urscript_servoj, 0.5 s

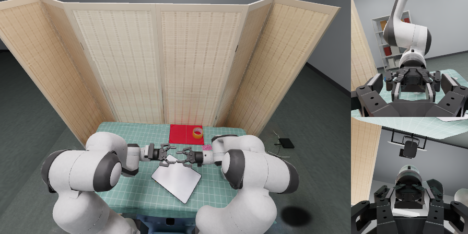R joints -35 14 27 -145 77 91 -34, 389 -44 220, -5 100 0, -98 -5 -21, 44. L joints -25 3 22 -152 -96 91 122, 384 -21 255, 5 -100 1, -98 -5 -20, 84. Camera -61 -51 1063, 69 4 -72, 7 -100 0
servoj([-0.6039, 0.2443, 0.4649, -2.5363, 1.3501, 1.5963, -0.5982]) # right
rq_move(122) # right
servoj([-0.4341, 0.0560, 0.3780, -2.6545, -1.6739, 1.5892, 2.1235]) # left
rq_move(2) # left

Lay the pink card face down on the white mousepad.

servoj([-0.6001, 0.1464, 0.4545, -2.5460, 1.3068, 1.6644, -0.5173]) # right
servoj([-0.4341, 0.0514, 0.3773, -2.6587, -1.6712, 1.5959, 2.1204]) # left
